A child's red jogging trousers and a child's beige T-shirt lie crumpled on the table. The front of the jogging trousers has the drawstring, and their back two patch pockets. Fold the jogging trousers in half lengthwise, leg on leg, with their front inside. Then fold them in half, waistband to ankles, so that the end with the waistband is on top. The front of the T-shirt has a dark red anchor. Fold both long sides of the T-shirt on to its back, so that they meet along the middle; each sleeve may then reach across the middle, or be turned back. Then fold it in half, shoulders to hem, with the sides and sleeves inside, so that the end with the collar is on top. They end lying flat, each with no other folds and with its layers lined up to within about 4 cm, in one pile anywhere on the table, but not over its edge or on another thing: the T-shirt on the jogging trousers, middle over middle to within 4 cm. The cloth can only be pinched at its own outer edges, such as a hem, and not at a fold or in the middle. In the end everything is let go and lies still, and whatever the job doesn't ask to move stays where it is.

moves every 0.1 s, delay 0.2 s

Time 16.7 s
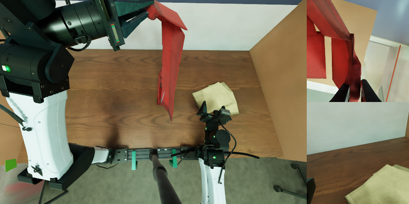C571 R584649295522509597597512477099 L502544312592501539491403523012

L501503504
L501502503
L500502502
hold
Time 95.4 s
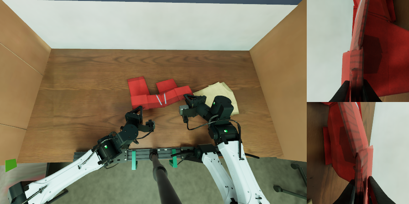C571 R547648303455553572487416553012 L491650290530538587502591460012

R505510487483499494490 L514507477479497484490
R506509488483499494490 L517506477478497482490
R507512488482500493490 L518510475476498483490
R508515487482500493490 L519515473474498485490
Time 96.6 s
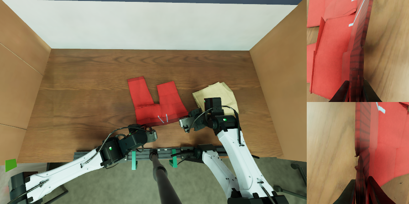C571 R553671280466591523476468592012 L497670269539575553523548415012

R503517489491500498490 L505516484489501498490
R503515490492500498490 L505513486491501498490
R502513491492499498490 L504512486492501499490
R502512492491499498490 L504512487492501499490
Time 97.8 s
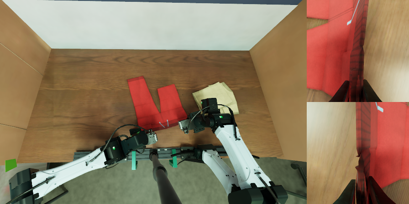C571 R554677276470595512475480595012 L498677262542581541525533409012

R500504497497499500490 L501503495
R500502498 L500502496
L500502498
hold
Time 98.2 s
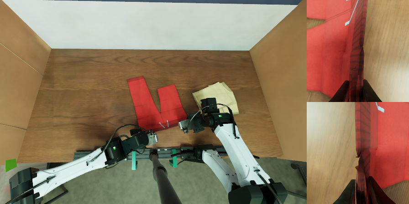C571 R554678275471595510475482595012 L499678261543581539524531408012

hold
hold
hold
R497483512508501502490 L496483512508499502490
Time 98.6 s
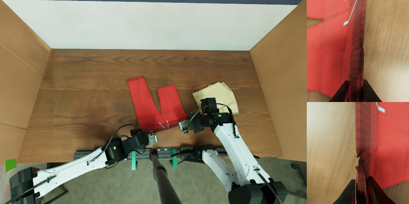C571 R554679275471595509474483595012 L499678261543582538524531408012

R494466523516501504490 L493465523516500504490
R491449534523501506490 L495448535524500505490
R488438542527500508490 L499433544530500503490
R488441540527500509490 L495437545531499504490
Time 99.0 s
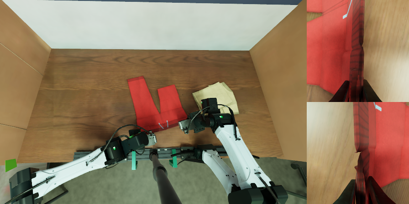C571 R554675277470594515474477594012 L496677262538583540520535409012

R488446538527501509490 L491443542531499506490
R489450534527501509490 L490449539531499507490
R490452531527501510490 L491449538532499507490
R490453529527501510490 L490450536532499508490
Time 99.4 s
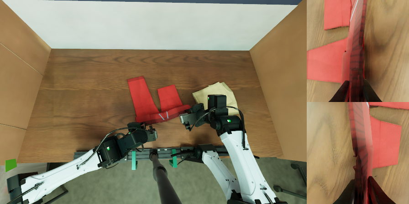C571 R551661289464585539475451584012 L496662273537571560518558421012

R490457526525500510490 L488451535531498509490
R490463523523500509490 L486455534530497510490
R491469521521500509490 L484459532529497511490
R490465523519500509490 L482460533527497513490
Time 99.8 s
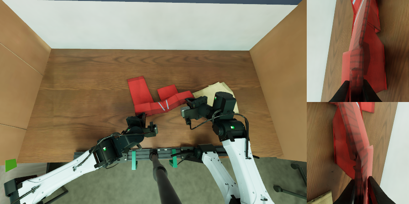C571 R549647300458564564480425563012 L496649283536551578515580442012

R489461526518500509490 L480462535525497514490
R487455533516500508490 L481457540522498514490
R485450538515500508490 L484454542519500513490
R485440543516500507490 L489448543518503512490
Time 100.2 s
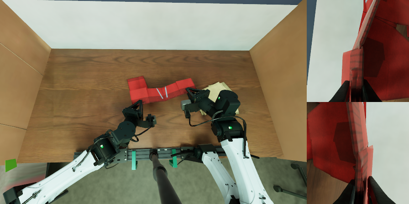C571 R547637310454544577486411543012 L491634295530527592514594468012

R486429545518501507490 L493436543519504509490
R487428545516501506490 L494431542518505507490
R487429545514501506490 L494431542516505506490
R487428545513502505490 L494429542514505504490
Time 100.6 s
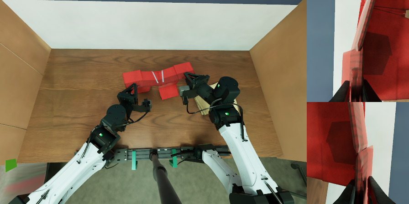C571 R542623324451530581490405529012 L485623311525516596504598483012

R487427544512502505490 L494429541513505503490
R487426544512502505490 L493429541512504503490
R488428544511502505490 L492431541512504503490
R488446542508502504490 L491448541510503502490
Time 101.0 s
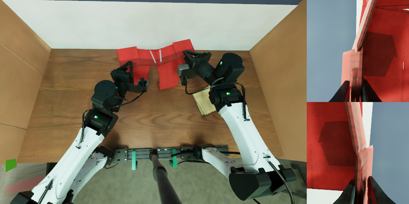C571 R538606340449520584492402519012 L482605326526507596500600493012

R488462541506502504490 L490463539507503502490
R488474536504502503490 L491475535505502501490
R488480537504502503490 L490479536506502501490
R488481538504502503490 L489481537506502500490
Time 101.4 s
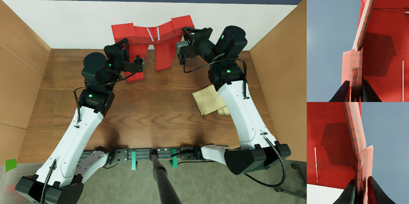C571 R535594355449515585494401513012 L479594341527503596498600497012

R488481536504502503490 L488482536506501500490
R488483537504502503490 L488484536505501500490
R487483537504502503490 L488483537506501500490
R490483526504502503490 L490481527506501500490
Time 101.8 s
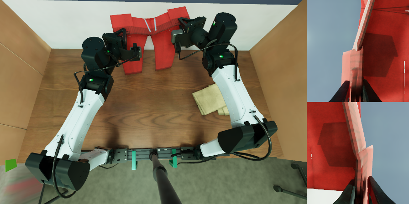C571 R531594368449515585494401514012 L477595354528503596498600497012

R491485524503502503490 L490483525505500500490
R491483523504501503490 L490482523505500500490
R491481522505501503490 L489482522506500500490
R491486519503501503490 L489486520505500500490
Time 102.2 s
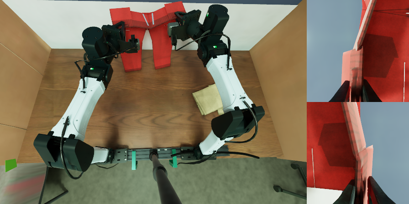C571 R529596379450515585494401514012 L475596364529503596498600498012

R491486516503501503490 L491486518505500500490
R492484513504501503490 L492483516505500500490
R493484510504501503490 L492482513505499500490
R493484509503502503490 L492482511505499500490
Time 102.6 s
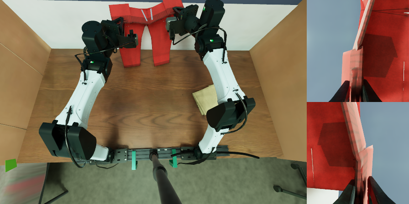C571 R528596386449515585494401513012 L473597371530503595499600497012

R493484508503501503490 L491484510505499500490
R493484508503501503490 L491485510504499500490
R493485508503501503490 L491486511504499500490
R494485507503501503490 L491485510504499500490
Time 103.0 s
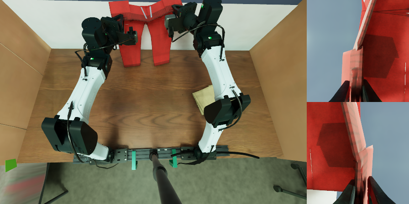C571 R527596389449514585494401513012 L472596374530502595499600498012

R494486504503501503490 L492485507504499500490
R495485502503501503490 L492485504504499500490
R495484500503501503490 L493485502504499500490
R495484500503501503490 L493485502504499500490
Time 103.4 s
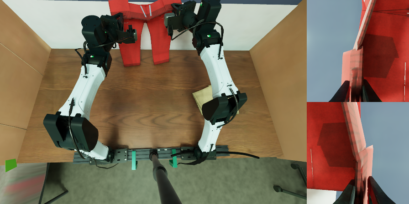C571 R526596391449515585494401513012 L472597376530502595499600499012

R495485500503501502490 L493485503504498500490
R495485500503501502490 L493485503504498500490
R496488499503501502490 L494488502503499500490
R498494500 L495493501
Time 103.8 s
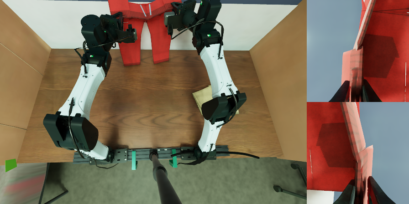C571 R526595391449513585495401512012 L471595376530501595499600500012

R500497501 L498497501
hold
hold
hold
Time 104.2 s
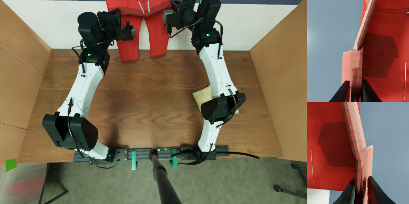C571 R525593391450511586496401511012 L470593377529499596499600502012

hold
hold
hold
hold
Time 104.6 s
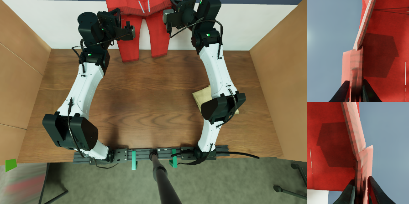C571 R525592391450511586496401510012 L470593377529499596499600502012

hold
hold
hold
hold
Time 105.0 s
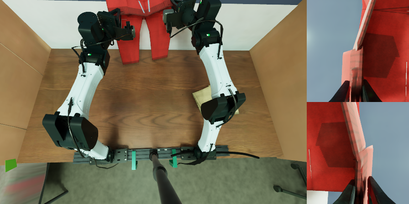C571 R525592391450511586496401510012 L470593377529499596499600502012

hold
hold
hold
hold
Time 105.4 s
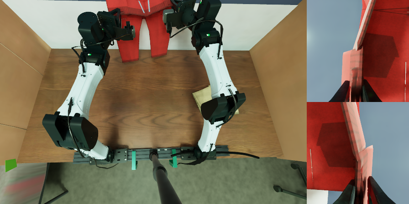C571 R525592391450511586496401510012 L470593377529499596499600502012

hold
hold
hold
hold
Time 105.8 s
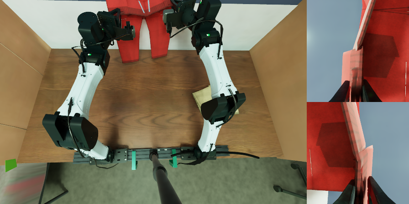C571 R525592391450511586496401510012 L470593377529499596499600502012

hold
hold
hold
hold
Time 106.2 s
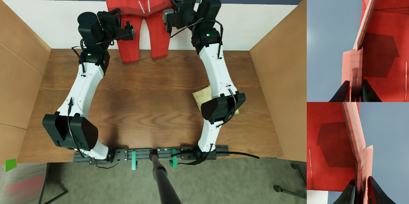C571 R525592391450511586496401510012 L470593377529499596499600502012

hold
hold
hold
hold
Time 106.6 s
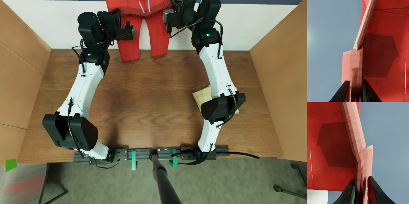C571 R525592391450511586496401510012 L470593377529499596499600502012

hold
hold
hold
hold
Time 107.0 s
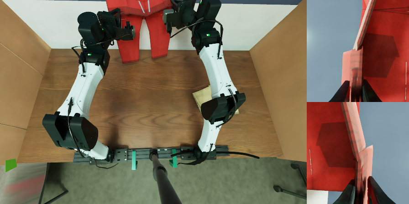C571 R525592391450511586496401510012 L470593377529499596499600502012

hold
hold
hold
hold
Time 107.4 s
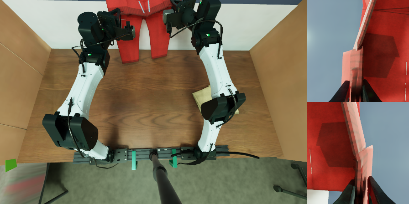C571 R525593391450511586496401510012 L470593377529499596499600502012

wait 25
R502501495 L501503495
R503504490 L502504490
R506504480 L504509482
R508489469 L504513474
R510479459505501501490 L507509464
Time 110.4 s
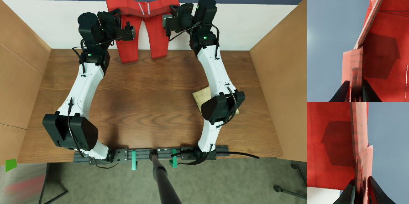C571 R525601392450515585496401514012 L470594376529499596499600502012

R511478455506501501490 L509506459
R512486454505500501490 L509509456
R512494455504500501490 L508514456
R511501456 L507520457
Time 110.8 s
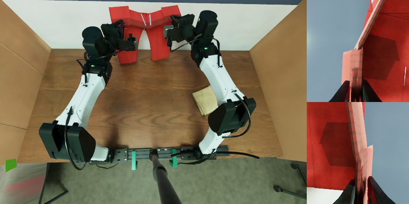C571 R527603381450514586496401513012 L473599367531499595499600501012

R512504457501500500490 L506522458499497500490
R510497468 L502517469499497500490
R511496469501500500490 L502518470498497500490
R512500466501500500490 L502521467497497499490
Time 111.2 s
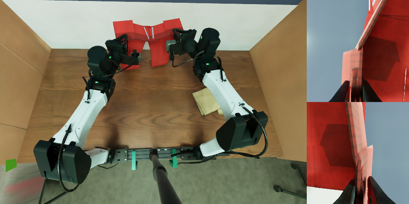C571 R529610368450515585495401515012 L477605354532499595499600501012

R512501467 L504522468497497499490
R511502467501500500490 L503521467497497499490
R511504466500500500490 L503524466496497498490
R510504469 L502523468496497498490
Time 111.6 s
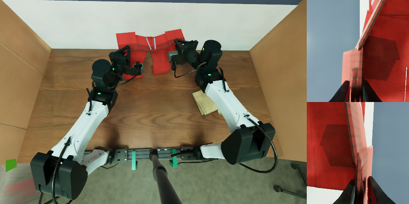C571 R532615359450518585495402518012 L479610345531502595498600498012

R511504468500500500490 L502524468496497497490
R511508466500500500490 L502527466496497497490
R510506469500500500490 L501526469496497497490
R510507469499500500490 L501526468495497497490
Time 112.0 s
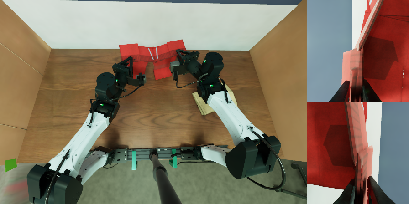C571 R535621349451522584494402521012 L482617335531505595498600495012

R511509468497500499490 L501528467493496497490
R510510468496499499490 L501529468492496497490
R510512467495499498490 L501530467491496496490
R509515466494499498490 L500533466490496496490
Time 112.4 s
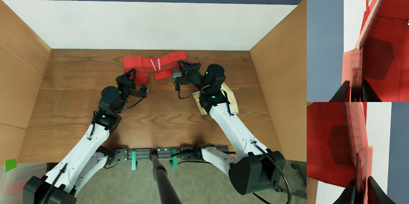C571 R538628339452526583493404526012 L485623324532509594499600490012

R509515467494499498490 L500533467490496496490
R509515467494499498490 L499532467490495496490
R510517466493499498490 L500534467489495496490
R509516467494499499490 L499533468489495496490
